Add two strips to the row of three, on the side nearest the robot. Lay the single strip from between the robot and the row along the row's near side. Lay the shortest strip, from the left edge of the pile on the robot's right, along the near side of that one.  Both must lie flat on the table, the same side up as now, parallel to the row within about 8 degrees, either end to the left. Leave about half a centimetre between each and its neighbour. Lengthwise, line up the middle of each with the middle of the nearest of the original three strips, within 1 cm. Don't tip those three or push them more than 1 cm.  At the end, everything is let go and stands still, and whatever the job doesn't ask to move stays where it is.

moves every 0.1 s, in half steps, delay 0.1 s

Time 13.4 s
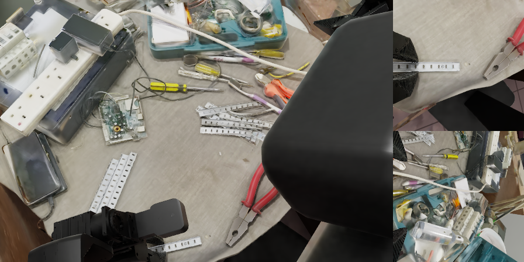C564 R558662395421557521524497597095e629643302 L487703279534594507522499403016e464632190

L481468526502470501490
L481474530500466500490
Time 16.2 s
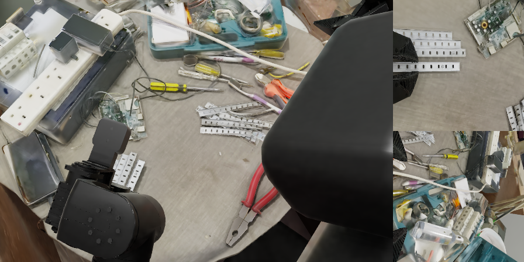C564 R558662395421557521524497597095e629643302 L467700307511594532595500468016e474648215

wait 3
L498504503
L497508508500498500490
L500514504
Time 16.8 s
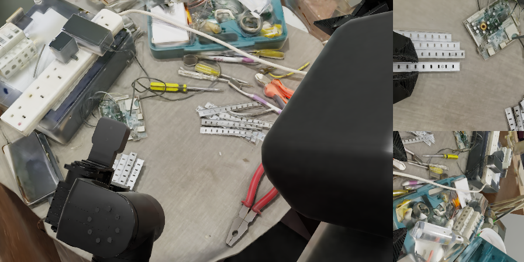C564 R558662395421557521524497597095e629643302 L467700307510594532595501468016e474648215

L503516499
L502514497
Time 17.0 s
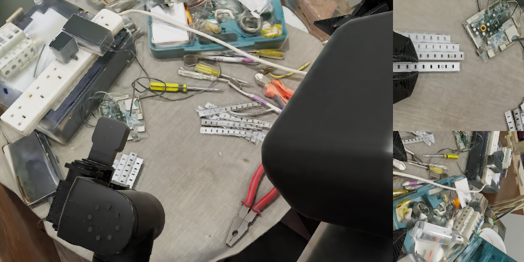C564 R558662395421557521524497597095e629643302 L467702308510594533595501469016e475649216

L504512498e519512503
L503510499e522514502
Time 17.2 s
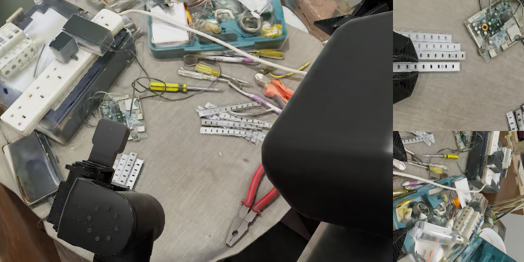C564 R558662395421557521524497597095e629643302 L466702308510594533595501469016e476649216

L507510497
L502506497
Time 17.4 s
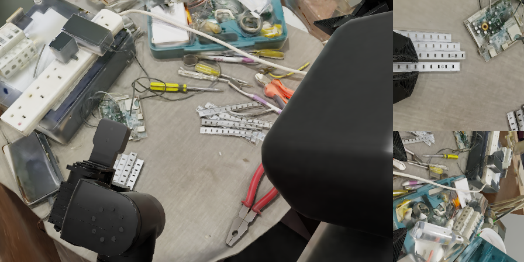C564 R558662395421557521524497597095e629643302 L467703308510594533595500469016e478650216

hold
hold
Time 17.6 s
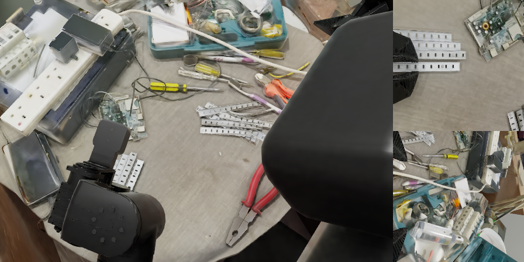C564 R558662395421557521524497597095e629643302 L467703308510594532595500469016e478651216

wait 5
L500500500500500500540
L500498500500500500540
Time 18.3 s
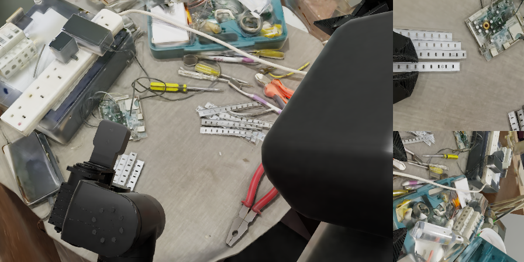C564 R558662395421557521524497597095e629643302 L467703308510594532595500469020e478651216

L500498500500500500539
L500496500500500500521
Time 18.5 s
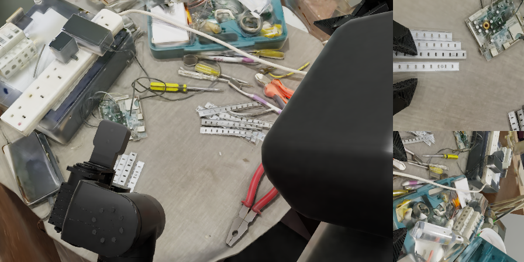C564 R558662395421557521524497597095e629643302 L467703308511594532595500469045e478651216

L517476511500510500509
L531456522502520501500
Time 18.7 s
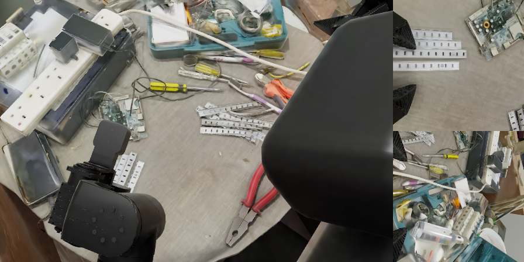C564 R558662395421557521524497597095e629643302 L469702308512594531594499466059e477650217

L537456531506530502500e484490518
L540468530506534502500e490492512
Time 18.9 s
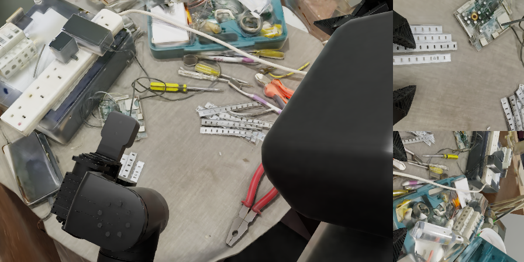C564 R558662395421557521524497597095e629643302 L473697311515594532590500456059e475649218

L548476533504536500500
L555478537506536499500
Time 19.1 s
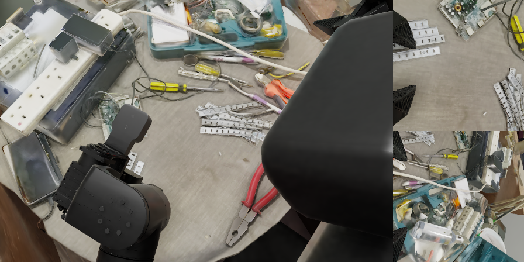C564 R558662395421557521524497597095e629643302 L478695314519593531584501445059e475648220

L556482538506536499500
L559486538504534500500e482484531
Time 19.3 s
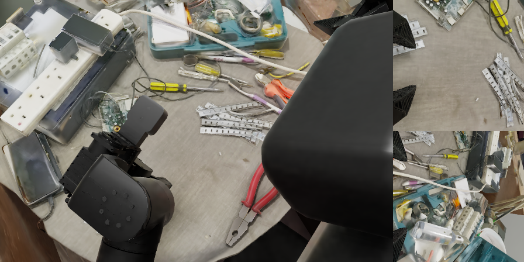C564 R558662395421557521524497597095e629643302 L482694317523593530578501437059e474648221

L536490525503520499500e479482522
L533492526503522502500
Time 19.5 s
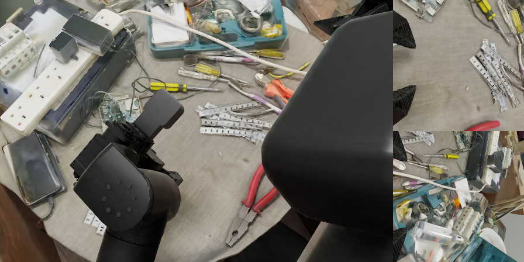C564 R558662395421557521524497597095e629643302 L489693321527592529570502428059e472646225

L547494535504528500500
L544496528503522499500
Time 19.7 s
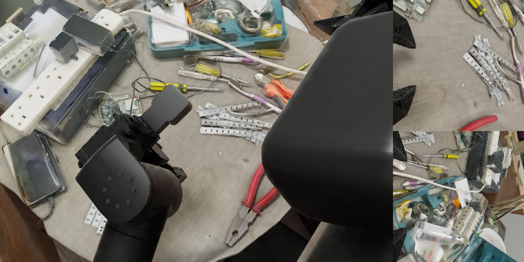C564 R558662395421557521524497597095e629643302 L492692323529592528565503424059e472646226

L539498528503522499500e490486531
L551498535504528500500e487482539
